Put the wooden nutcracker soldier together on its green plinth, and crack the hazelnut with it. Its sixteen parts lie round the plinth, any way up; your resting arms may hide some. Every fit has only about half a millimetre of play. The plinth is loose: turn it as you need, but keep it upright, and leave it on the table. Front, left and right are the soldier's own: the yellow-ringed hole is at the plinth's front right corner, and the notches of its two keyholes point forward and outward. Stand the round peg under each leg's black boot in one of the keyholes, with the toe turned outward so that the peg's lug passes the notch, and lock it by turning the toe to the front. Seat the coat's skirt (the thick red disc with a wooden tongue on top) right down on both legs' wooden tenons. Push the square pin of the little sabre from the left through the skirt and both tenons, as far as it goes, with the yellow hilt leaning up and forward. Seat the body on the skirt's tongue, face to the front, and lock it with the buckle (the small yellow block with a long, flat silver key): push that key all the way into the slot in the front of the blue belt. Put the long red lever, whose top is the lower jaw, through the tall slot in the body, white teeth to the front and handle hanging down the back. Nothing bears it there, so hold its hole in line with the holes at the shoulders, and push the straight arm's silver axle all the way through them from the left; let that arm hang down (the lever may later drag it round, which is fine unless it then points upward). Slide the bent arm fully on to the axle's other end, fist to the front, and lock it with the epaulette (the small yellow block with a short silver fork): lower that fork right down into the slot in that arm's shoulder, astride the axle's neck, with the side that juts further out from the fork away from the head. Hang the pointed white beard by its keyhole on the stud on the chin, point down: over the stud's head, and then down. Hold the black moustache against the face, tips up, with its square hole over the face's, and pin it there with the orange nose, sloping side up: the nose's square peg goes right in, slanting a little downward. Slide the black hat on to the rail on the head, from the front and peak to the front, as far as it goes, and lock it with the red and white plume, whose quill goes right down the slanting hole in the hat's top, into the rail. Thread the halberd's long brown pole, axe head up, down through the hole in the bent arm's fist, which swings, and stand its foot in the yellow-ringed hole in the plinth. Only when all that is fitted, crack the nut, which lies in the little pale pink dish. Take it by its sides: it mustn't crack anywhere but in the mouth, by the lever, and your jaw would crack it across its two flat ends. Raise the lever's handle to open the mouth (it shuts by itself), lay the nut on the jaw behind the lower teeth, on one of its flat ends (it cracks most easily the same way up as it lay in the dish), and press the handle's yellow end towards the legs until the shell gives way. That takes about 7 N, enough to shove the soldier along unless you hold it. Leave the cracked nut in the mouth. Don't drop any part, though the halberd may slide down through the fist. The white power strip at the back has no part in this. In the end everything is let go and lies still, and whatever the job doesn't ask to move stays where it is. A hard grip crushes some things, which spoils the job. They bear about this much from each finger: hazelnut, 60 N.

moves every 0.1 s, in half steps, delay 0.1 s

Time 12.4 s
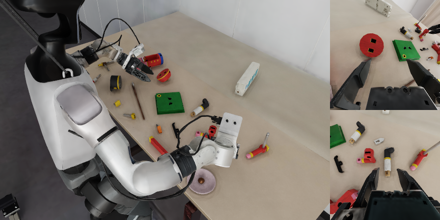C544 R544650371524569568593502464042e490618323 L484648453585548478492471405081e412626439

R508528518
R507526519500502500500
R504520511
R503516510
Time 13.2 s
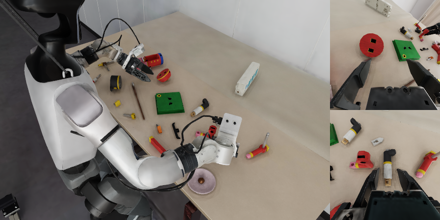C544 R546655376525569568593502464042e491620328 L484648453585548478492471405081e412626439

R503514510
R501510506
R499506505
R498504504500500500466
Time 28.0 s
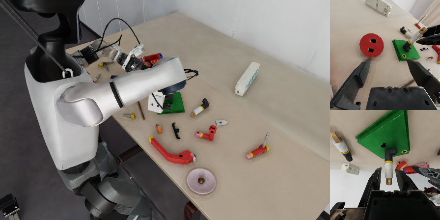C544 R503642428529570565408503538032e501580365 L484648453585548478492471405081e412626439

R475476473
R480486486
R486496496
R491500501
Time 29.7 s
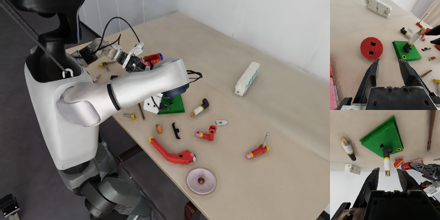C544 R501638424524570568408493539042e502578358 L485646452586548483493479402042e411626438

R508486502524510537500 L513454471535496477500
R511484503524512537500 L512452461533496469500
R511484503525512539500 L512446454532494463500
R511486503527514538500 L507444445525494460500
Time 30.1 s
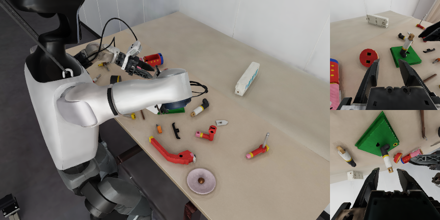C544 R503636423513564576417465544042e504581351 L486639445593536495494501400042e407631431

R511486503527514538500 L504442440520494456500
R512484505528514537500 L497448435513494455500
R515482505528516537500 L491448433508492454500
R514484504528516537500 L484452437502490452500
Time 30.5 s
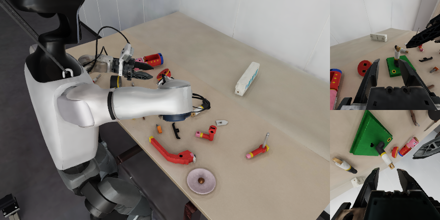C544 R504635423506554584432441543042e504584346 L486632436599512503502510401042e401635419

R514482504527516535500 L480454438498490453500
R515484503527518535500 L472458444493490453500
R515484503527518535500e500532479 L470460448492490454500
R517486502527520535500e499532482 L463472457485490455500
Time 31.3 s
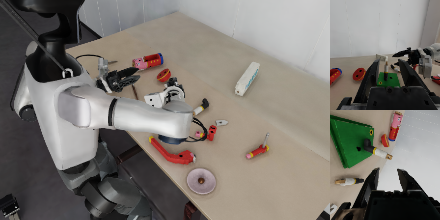C544 R508633422508531595472410532042e504594340 L476624424592468522521495402042e393634394

R514488501526522533500 L477500481486496480500
R516488500526524533500 L487498486490498487500
R516490500525526534500 L495500487492500493500
R516490500525526534500 L498500489494502497500
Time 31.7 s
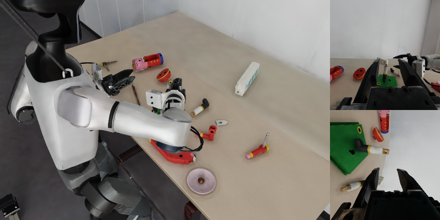C544 R512632422519519596498402520042e504599339 L472624423587459526524489404042e393633390

R512490500525524534500 L500500488494502497500
R513490499523526535500 L500500488495502499500
R512492500522526534500 L500500488495502499500
R512494500520526535500 L499500491
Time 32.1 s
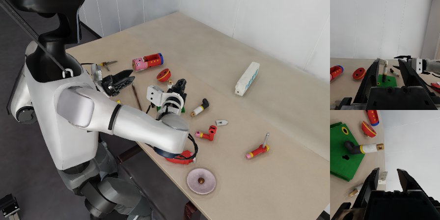C544 R514632422529513595518402508042e503603339 L472624422587459527524488404042e393633390

R513494499520526535500 L501498495
R512494497518528536500e489534497
R512496497517528534500e488536500
R512494497516530532500
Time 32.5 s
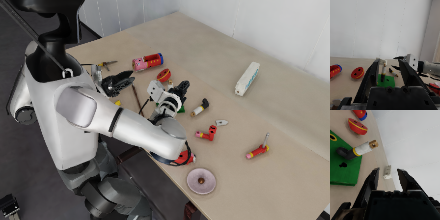C544 R516633421543511590539408493042e501608339 L472624421587459527523486404042e393633389

R515492498516530532500
R512498497513528534500
R514500496511528535500
R513500495511530535500
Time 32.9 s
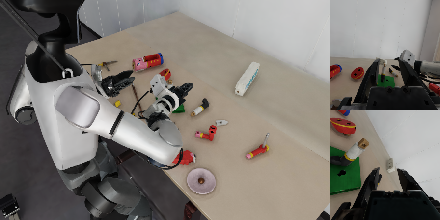C544 R519634421556515581554419478042e500613341 L472624421587459527523486404042e393633389

R513504495509530536500
R513504495508528537500
R513506495507528535500
R513508495505528536500
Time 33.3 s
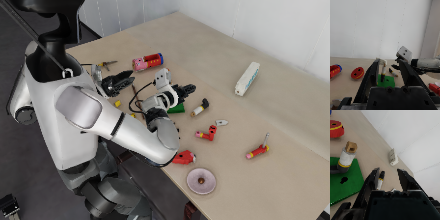C544 R521635420566526570566435462042e498617345 L472624421587459527523486404042e393633389

R515510494503528537500
R514510492502528538500
R514512492500528539500
R512514493500526539500
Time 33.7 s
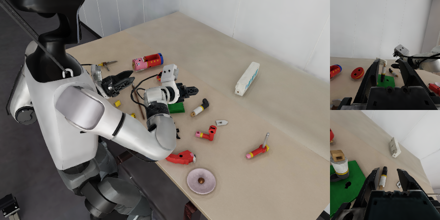C544 R523637419569540560571450451042e496620349 L472624421587459527523486404042e393633389

R515514494499524538500
R515512494497522539500
R513514495498522540500
R511516496496520541500e495498535
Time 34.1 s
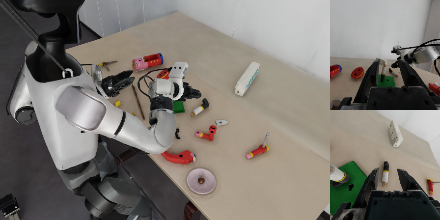C544 R526640418566557549573466441042e495621354 L472624421587459527523486404042e393633389

R511518496497518543500e497494534
R511518496496516541500
R511516496496512537500
R504512500497508530500
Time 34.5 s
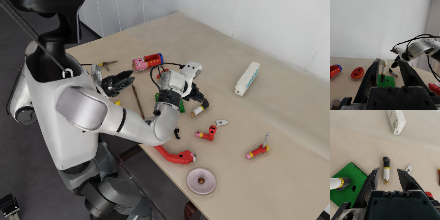C544 R528644417555573540572483432042e495619359 L472624421587459527523486404042e393633389

R503512501498504524500
R499512503500504523500
R502510503500504523500
R502506503499502519500
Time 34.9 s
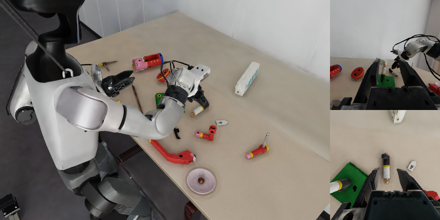C544 R530647416544582536570494428042e496616362 L472624421587459527523486404042e393633389

R500506504500500516500
R499502505500500507500
R500496504
R499492505
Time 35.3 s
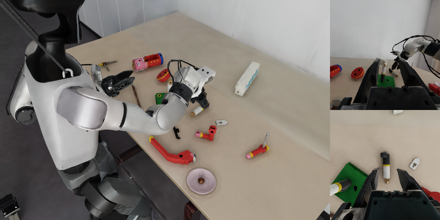C544 R530649416537587534568500427042e497614363 L472624421587459527523486404042e393633389

R498490508
R498490508
R498490508
R497492506
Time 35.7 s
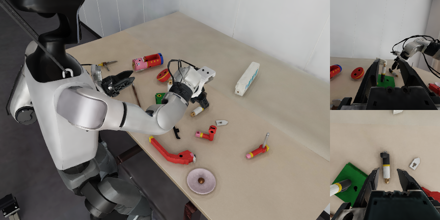C544 R530649416537587534568500427042e497614364 L472624421587459527523486404042e393633389

R499494505
R499496503
hold
hold
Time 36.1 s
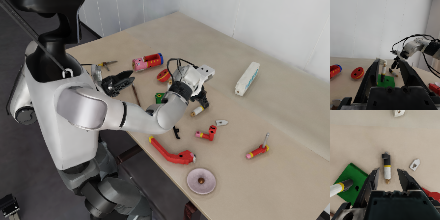C544 R530648417537586535569499427042e497613364 L472624421587459527523486404042e393633389

hold
R504508502
R508518507
R517526509
R520530507
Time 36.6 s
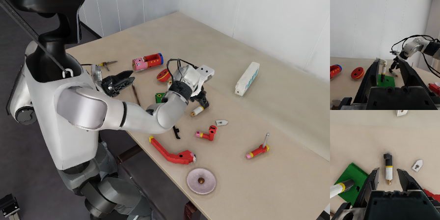C544 R530649418536586536570501428042e497613364 L472624421587459527523486404042e393633389

R518530508
R514520504
R513516502
R511514503
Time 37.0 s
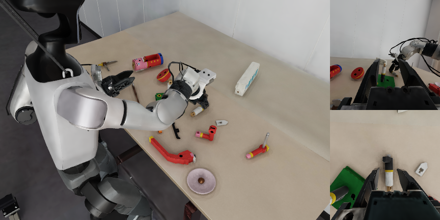C544 R532654420536586535569501428042e497612366 L472624421587459527523486404042e393633389

R511516503
R513516502
R513516502
R511514503
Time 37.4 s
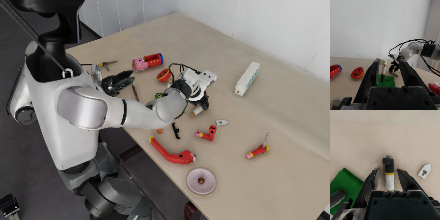C544 R533656421536586535569501428042e497611367 L472624421587459527523486404042e393633389

R509510499
R507504496
R505500497499500498466
R505500497499500498466
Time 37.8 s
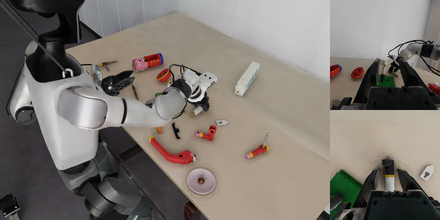C544 R534657421536586535569501428029e496611368 L472624421587459527523486404042e393633389

R505500497499500498480
R505500497499500498489
R505500497499500498489
R503500498500500500489
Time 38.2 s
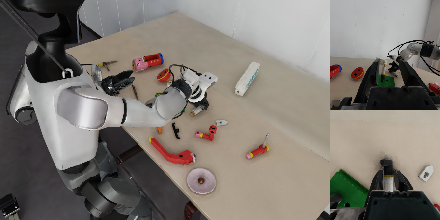C544 R534657421536586535569500428021e496611368 L472624421587459527523486404042e393633389

hold
hold
hold
hold
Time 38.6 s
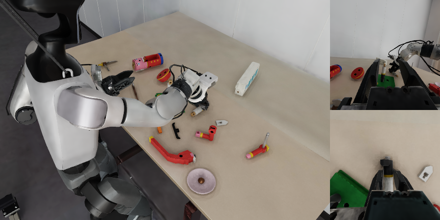C544 R534657421536586535569500428021e497611368 L472624421587459527523486404042e394633389

R500496500 L508496502499502498500
R500490500 L515492505497504495500
R498478501 L532484511495506496500
R497468502 L541480515494508497500
R497464506508498502490 L539482515496506500500
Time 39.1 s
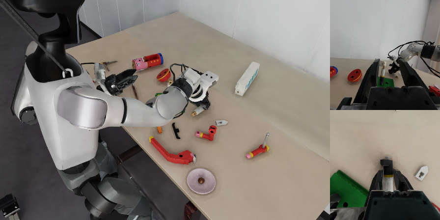C544 R535655420538586534569498428021e497610367 L476622422587458525520485403042e396634391

R497464506514498501490 L531486514
R497470511526494501490 L517494509
R495478512534492503490 L507496505
R490476519544490504490
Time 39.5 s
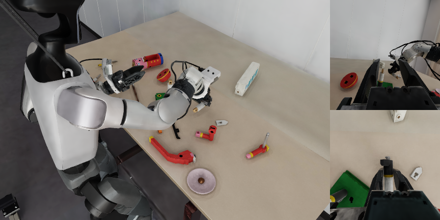C544 R536651419537582543570505429021e498612363 L481620423588459523518482403042e399637394

R483470526550490506490 L499496503
R473464530552492506490 L499496503
R468458528552492506490 L499496503
R462450527553494508490
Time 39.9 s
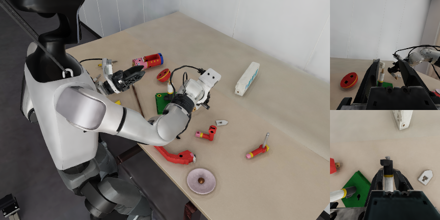C544 R532648423532569565573526437021e497618355 L481620424588459524518482403042e399637394

R461444525552494509490
R453440523551496512490
R449438520550496515490
R444434519551498516490
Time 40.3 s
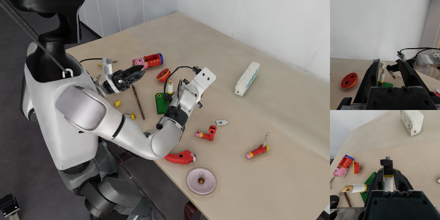C544 R526642425528553580572544447021e493623350 L481619424588458524518483403042e400637394

R445430516551498516490
R441430514551500519490
R443428510549500520490
R442428508547502521490
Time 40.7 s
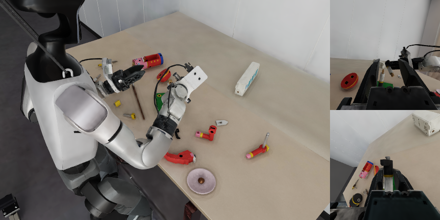C544 R516632429523531593567564463021e487630347 L481619424588458524518483403042e400637394

R442430504545502522490
R444434503542504524490
R452442500535504521490
R461454500529502518490
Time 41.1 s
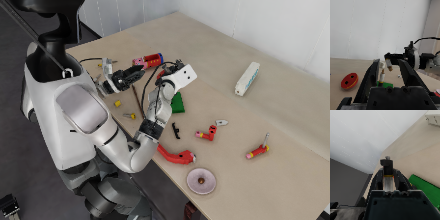C544 R507621430522509597557579479021e479635348 L481619424588458524518483403042e400637394

R463466501522500515490
R464474502519500512490
R469478502516500512490
R475484501512500509490
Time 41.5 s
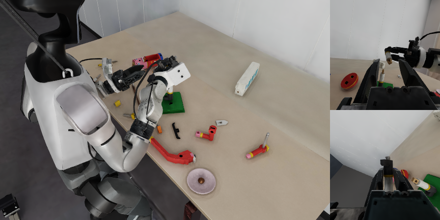C544 R501614431524496597550586491021e473638350 L481619424588458524518483403042e400637394

R478488501509500508490
R479492500508498507490
R479492500508498507490
R479492500508498507490
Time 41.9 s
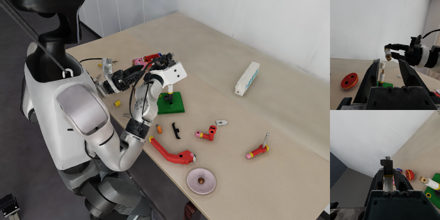C544 R500612431525493597547588495021e470638352 L481619424588458524518483403042e400637394

R478490501508500507490
R482494501506498506490
R486496499
R488500500
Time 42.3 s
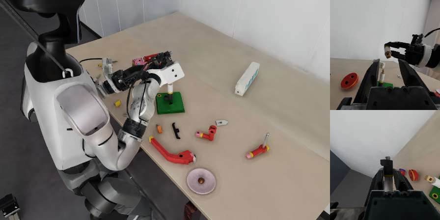C544 R498610431526490596546589497021e469639352 L481619424588458524518483403042e400637394

R488502500
R488502500
R488502500
R490500499
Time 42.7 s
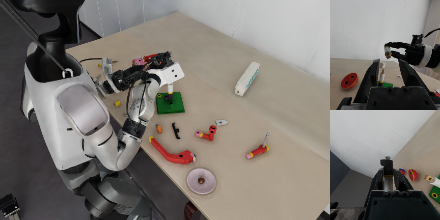C544 R498610431526490596545589497021e468639352 L481619424588458524518483403042e400637394

R493500500
R496500500
hold
hold
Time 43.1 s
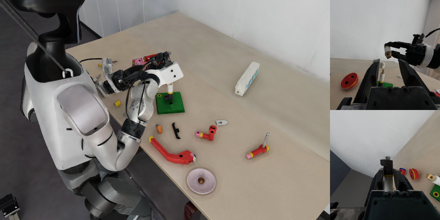C544 R497610431525490596545589498021e468639352 L481619424588458524518483403042e400637394

hold
Re498500501 Le495500507
L506496503498498501500
L514492504
Re500500500 L512492500e507504508
L519490501499498498500
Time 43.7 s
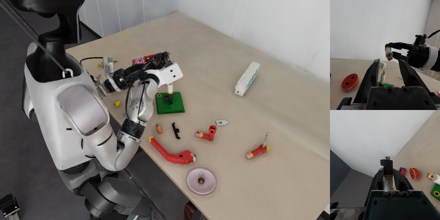C544 R496610431524490596544590498021e468639352 L482619425587459525519482404042e400637395

L527486503499496498500
L528486504
L523496503
L515496503
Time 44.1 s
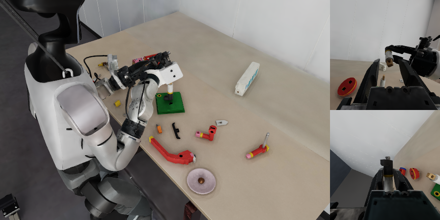C544 R496610431524490596544590498021e468639352 L486616426586458527521481404042e404639397

L513494502
L513494502
Re500500500 L508496502e505502513
L508496502
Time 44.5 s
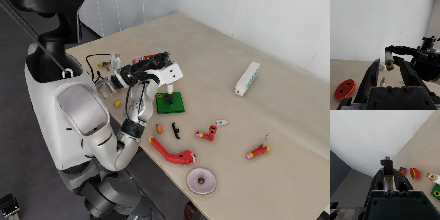C544 R496610431524490596544590498021e468639352 L488615427587458527521481404042e406639398

L506498499
L504498500
L503500498499500498466
L503500498499500498466
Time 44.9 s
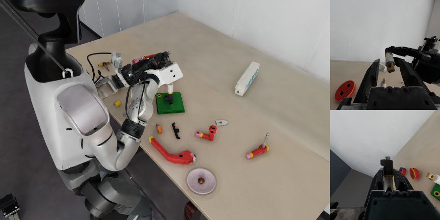C544 R496610431524490596544590498021e468639352 L489615427587458527521482404035e406640399

L502500499500500500480
L502500499500500500490
L502500499500500500490
L500500500500500500490
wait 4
R500500500500500500514
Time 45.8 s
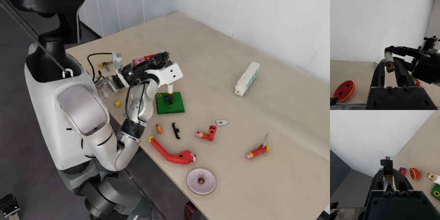C544 R496610431524490596544590498021e468639352 L489615426587458527521482404019e406640399

R500500500500500500511
R500500500500500500507
hold
hold
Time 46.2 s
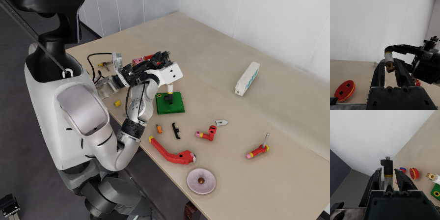C544 R496610431524490596544590498031e468639352 L489615427587458527522482404019e407640399

hold
R499500494
R497502488
R494502478
R493500476
R491498477
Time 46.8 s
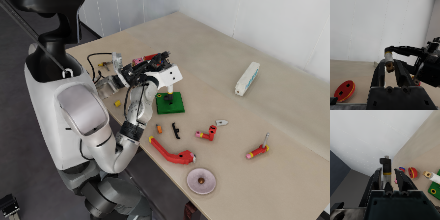C544 R496611429525490596544590498031e467639350 L489615426587458527521482404019e406640399

R492498479
R494500485
R495498487
R494500485
